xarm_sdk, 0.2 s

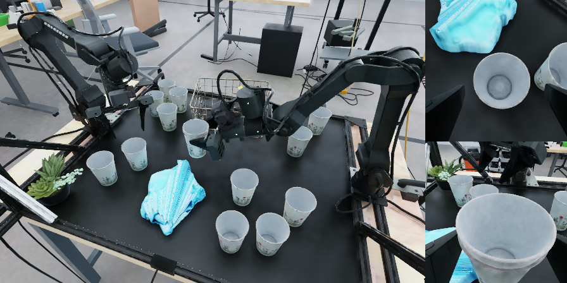R -56 30 142, -11 94 -33, 99 12 1, 72. L -96 236 127, -42 -42 -80, -73 69 2, 79. Camera -550 -184 593, 70 24 -67, 32 -95 0
right.set_servo_cartesian([-56.5, 29.6, 142.1, 178.8, -70.9, 97.8])
right.set_gripper_position(770)
left.set_servo_cartesian([-95.7, 236.4, 127.4, 178.6, -36.7, -132.6])
left.set_gripper_position(845)

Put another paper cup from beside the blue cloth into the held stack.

right.set_gripper_position(742)
left.set_servo_cartesian([-95.6, 236.2, 127.9, 178.6, -36.7, -132.5])
left.set_gripper_position(850)
